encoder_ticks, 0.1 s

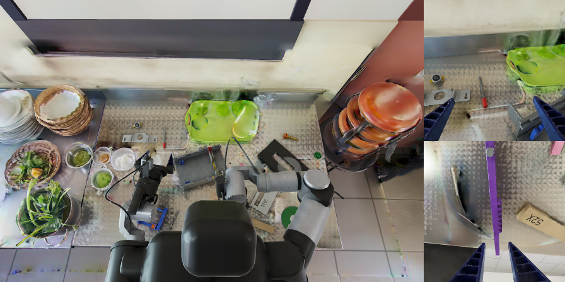R joints -74 -51 72 -126 -90 89 -11, 167 -123 70, -25 -5 -97, 22 -98 0, 32. L joints 11 11 0 -134 18 40 94, 441 214 151, 96 -16 -25, -16 -99 2, 103. Camera 44 -2 1171, 41 -2 -91, 0 -100 2
1211,1470,2872,614,1023,3064,1918,32,2176,2170,2051,520,2248,2502,3121,103

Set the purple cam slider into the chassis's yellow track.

1216,1472,2882,613,1036,3057,1916,31,2176,2170,2051,520,2248,2502,3121,103
